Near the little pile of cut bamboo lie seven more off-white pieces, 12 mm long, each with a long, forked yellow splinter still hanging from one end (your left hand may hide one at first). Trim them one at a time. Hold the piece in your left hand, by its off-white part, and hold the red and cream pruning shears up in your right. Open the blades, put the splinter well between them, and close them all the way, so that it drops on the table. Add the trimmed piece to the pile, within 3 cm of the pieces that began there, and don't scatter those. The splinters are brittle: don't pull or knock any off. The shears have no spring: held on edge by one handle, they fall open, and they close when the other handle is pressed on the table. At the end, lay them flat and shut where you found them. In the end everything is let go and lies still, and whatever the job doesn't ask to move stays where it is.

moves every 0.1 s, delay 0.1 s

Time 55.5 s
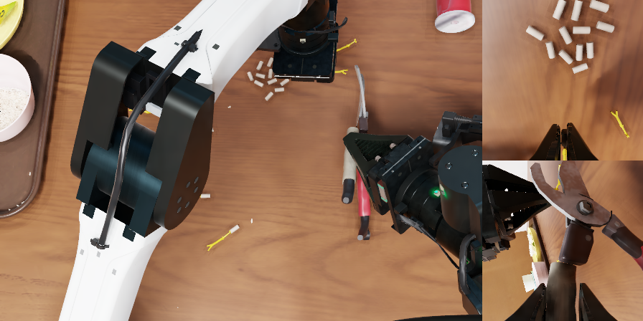C568 R511701331437536569517593467020 L501710365506600506505494600004

L504493502
L502494502
L502495502
L501496500
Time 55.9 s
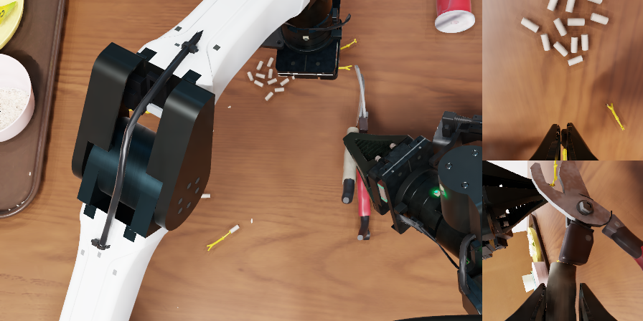C568 R511701331437536569517593467020 L502710365507600507505493600004

L500497500
L500497500
L500497500
L500497500
L500497500
L500497500
L500497500
L500497500
L500497500
L500497500
L500497500
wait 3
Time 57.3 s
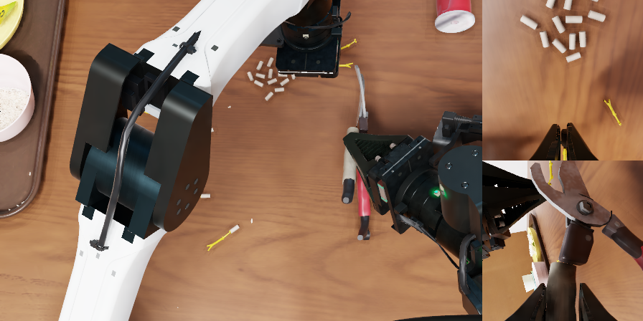C568 R511701331437536569517593467020 L502709365507599508505492600004

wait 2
L502502498499500498500
L505502497498500496500
L508502493496501495500
L510501492495501493500
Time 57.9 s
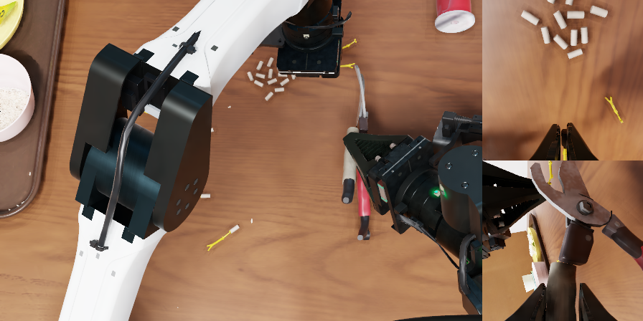C568 R511701331437536569517593467020 L503709365510599506505493600004

L508501493496501495500
L508501494496501495500
L508501495496501495500
L509501495496501494500
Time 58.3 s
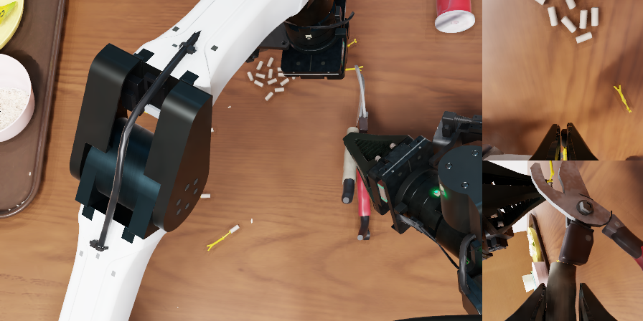C568 R511701331437536569517593467020 L506708363515599502505497600004

L510500495497501494500
L510500495497501494500
L507501496497500495500
L504501497498500497500
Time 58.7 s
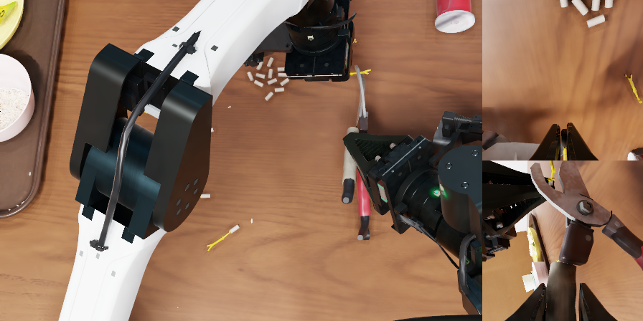C568 R511701331437536569517593467020 L508708361520598499506500600004

L502502498
L501502499
L501502499
L501502499
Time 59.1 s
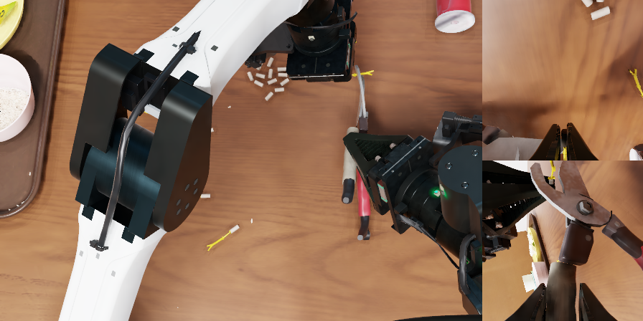C568 R511701331437536569517593467020 L509708361521598499506500600004

hold
L500502499
L500502499
L499502499
L499502499
hold
